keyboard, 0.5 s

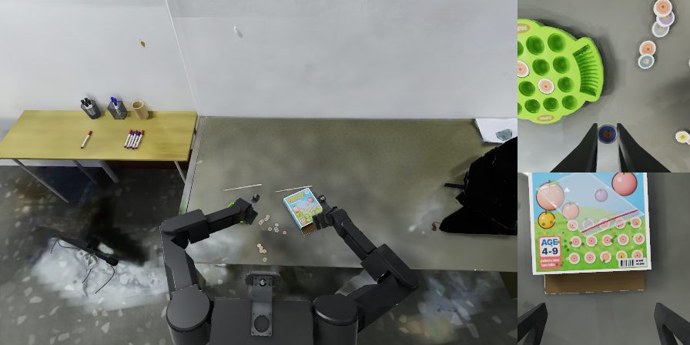R 277 1218 556, -18 90 39, 92 1 40, 85. L -81 1253 569, 7 99 9, 83 0 -56, 15. Camera 1330, -2 83 56, 100 2 0

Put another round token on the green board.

L> a52 f5 w28 k4 j3 x15
